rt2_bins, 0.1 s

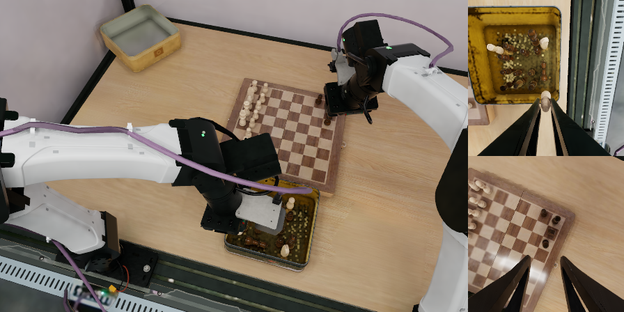R 438 -87 106, 35 15 -92, 39 -92 0, 41. L 108 60 104, -1 -24 -97, -100 0 1, 13. Camera -119 6 725, 51 14 -85, 27 -96 0

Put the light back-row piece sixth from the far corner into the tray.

0 130 128 122 128 128 128 130 128 128 120 128 128 128 255
